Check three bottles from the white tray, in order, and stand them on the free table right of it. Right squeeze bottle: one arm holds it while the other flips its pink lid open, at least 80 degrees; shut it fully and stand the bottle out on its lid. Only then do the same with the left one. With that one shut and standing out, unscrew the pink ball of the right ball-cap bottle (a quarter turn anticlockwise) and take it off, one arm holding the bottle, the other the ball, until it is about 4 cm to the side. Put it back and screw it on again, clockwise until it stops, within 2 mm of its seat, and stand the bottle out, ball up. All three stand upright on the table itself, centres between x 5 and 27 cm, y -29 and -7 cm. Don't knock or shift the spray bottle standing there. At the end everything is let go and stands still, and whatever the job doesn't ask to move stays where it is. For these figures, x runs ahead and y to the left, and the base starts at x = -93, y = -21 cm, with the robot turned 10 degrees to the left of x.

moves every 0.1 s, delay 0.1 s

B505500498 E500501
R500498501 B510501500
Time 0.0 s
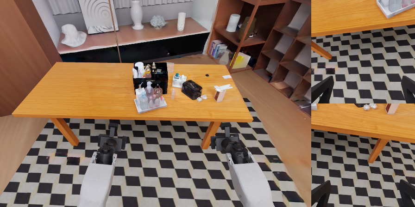C547 R583685360507562578599486503090e577654210 L439684361492560579598518497089e445654209 E500547

R500498501 B515501500
B518501500
B519502500
B519502500
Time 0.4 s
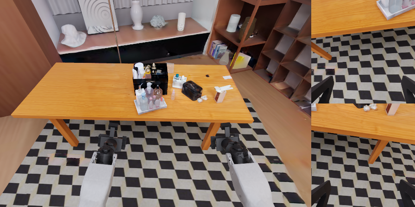C547 R588686360507562578599486502090e582655209 L444686360492560579598518496089e450655209 E500547

B520502500
B520502500
B520502500
B520503500
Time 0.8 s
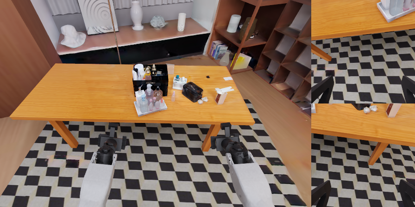C547 R588688363507562578599486502090e582657211 L444687364492560579598518496089e449657212 E500547

B519503500
B519503500
B519502500
B519502500
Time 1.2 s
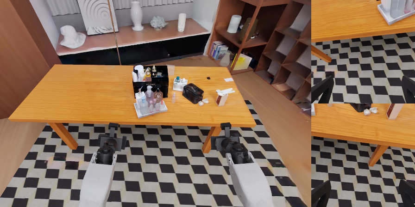C547 R587686361507562578599486503090e580655210 L443686362492560579598518497089e448655210 E500547

B520502500
B520502500
B520502500
B519502500
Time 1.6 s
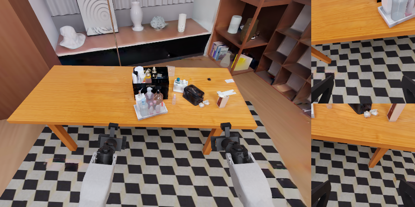C547 R587682360507562578599486502090e580651208 L443681361492560579598518496089e448651209 E500547

B519503500
B519503500
B519503500
B520502500
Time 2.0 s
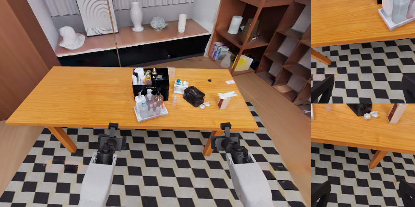C547 R587684360507562578599486502090e579653209 L443684362492560580598518496089e447653210 E500547

B520502500
B520502500
B519502500
B519502500
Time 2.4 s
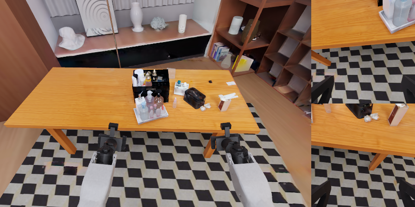C547 R587684363506562578599486503090e582653212 L443683363491560579598518497089e450652211 E500547

B519502500
B519502500
B520503500
B520503500
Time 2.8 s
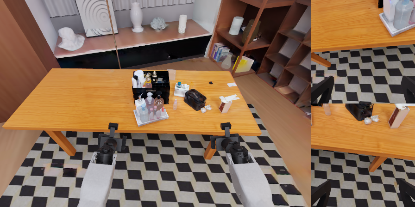C547 R583686364507562578599486502090e577655213 L439686365492560579598518496089e445655213 E500547

B520503500
B520502500
B519502500
B519502500
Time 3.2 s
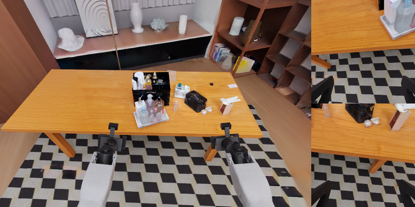C546 R588682366507562578599486502090e582651215 L444682367492560579598518496089e449651215 E500547

B519502500
B519502500
B519502500
B520503500
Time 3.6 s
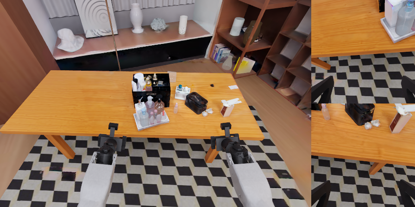C547 R587683362506562578599486503090e582652211 L444682362491560579598518497089e450652210 E500547

B520503500
B520503500
B520502500
B519502500
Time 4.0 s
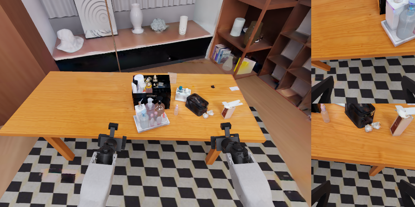C546 R587683362507562578599486503090e581652211 L443682363491560579598518497089e449652211 E500547

B519502500
B519502500
B519502500
B519502500
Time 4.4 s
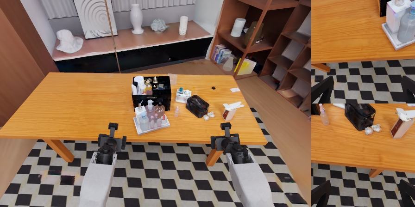C547 R589684363507562578599486503090e583653211 L445684363492560579598518497089e451653211 E500547

B520503500
B520503500
B520503500
B520502500
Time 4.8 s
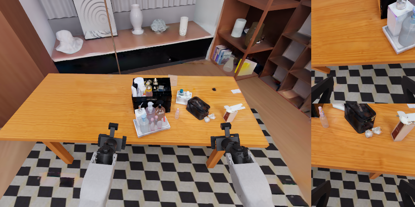C547 R588685360507562578599486502090e581654209 L444684362492560579598518496089e449654210 E500547

B519502500
B519502500
B519502500
B519502500
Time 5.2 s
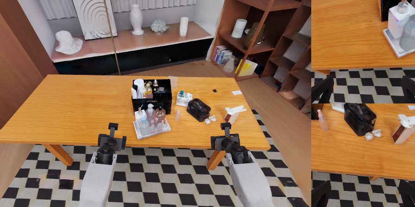C547 R587685362506562578599486503090e582654211 L443685361491560579598518498089e450654209 E500547

B519502500
B520503500
B520503500
B520503500
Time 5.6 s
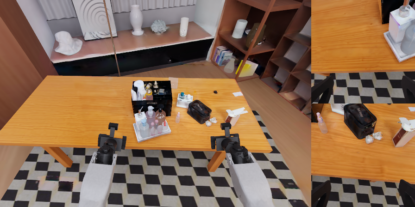C547 R585681359508562578599486501090e577650208 L441681361493560580598518495089e445650209 E500547

B520502500
B519502500
B519502500
B519502500
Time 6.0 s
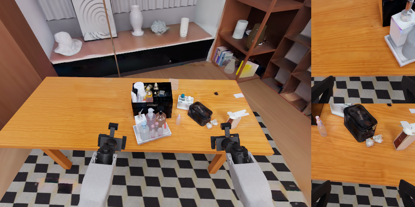C547 R587686364507562578599486502090e581655213 L443686365492560579598518496089e449655213 E500547

B519502500
B519502500
B520502500
B520503500
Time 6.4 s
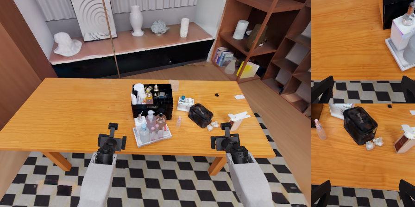C547 R587685358507562578599486503090e582654207 L444685359491560579598518497089e449654207 E500547

B520503500
B520503500
B519502500
B519502499
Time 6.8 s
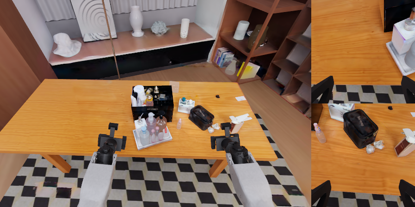C547 R585685361507562578599486503090e579654210 L441684361492560579598518497089e447654209 E500547

B519502500
B519502500
B519502500
B520502500
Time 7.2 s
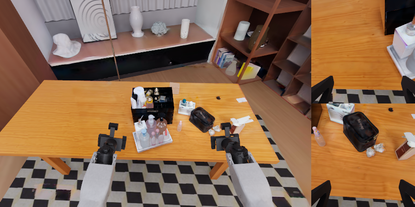C547 R589686361506562578599486503090e583655210 L445686361491560579598518497089e451655209 E500547

B520503500
B520503500
B520503500
B519502500
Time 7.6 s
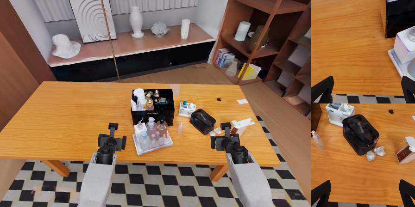C547 R587686361507562578599486503090e582655210 L443685362491560579598518497089e449655210 E500547

B519502500
B519502500
B519502500
B519502500
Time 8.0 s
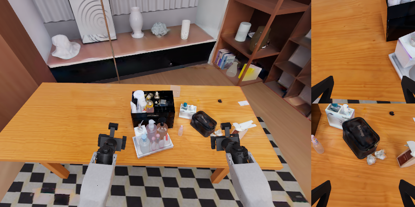C547 R582685360506562578599486504090e577654209 L438684358491560579598518498089e445654207 E500547

B520502500
B520503500
B520503500
B520503500
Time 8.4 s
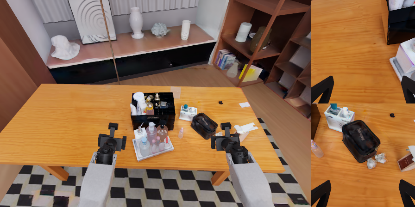C547 R586686359507562578599486502090e578655208 L442685360492560579598518496089e446655208 E500547

B519502500
B514502500
B509501500
B505501500
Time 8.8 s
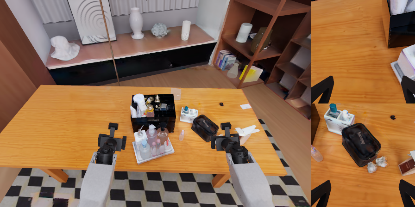C547 R590686362507562578599486502090e583655211 L446685363492560579598518496089e451655211 E500547

hold
hold
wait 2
R494503501e499500501
R475513506500498502500e496500505
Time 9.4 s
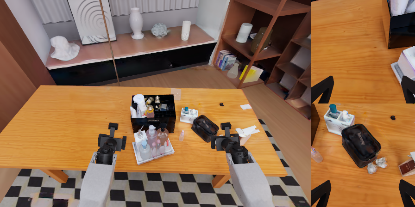C547 R586684361506562578599486503090e581653210 L442683361491560579598518497089e449653209 E500547

R448526510501495504500e492501510
R425537513501493506500e487501515
R411543511501494507500e483501518
R405546506500494507500e482500520
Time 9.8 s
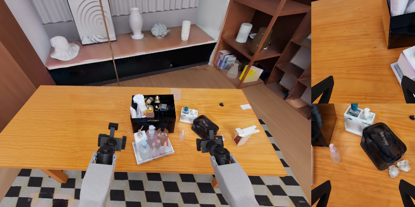C547 R564696364498561579599491509090e578653214 L442683361491560579598518497089e449653209 E500547

R406546499500495506500e482500521
R414544493500496504500e483499520
R426540488500497503500e485499518
R443534488e487498516
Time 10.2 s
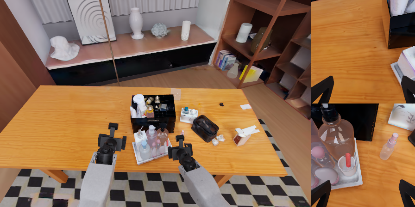C547 R526715361488561579599499517090e571653220 L442683361491560579598518497089e449653209 E500547

R461526490e491498513
R479515495e494499509
R493504501e498499505
R502499504
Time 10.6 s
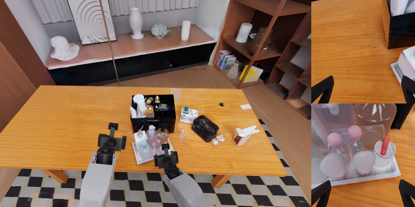C547 R511725356486561578598500518090e567653224 L442683361491560579598518497089e449653209 E500547

R501497504
R502498502
R502499502
hold
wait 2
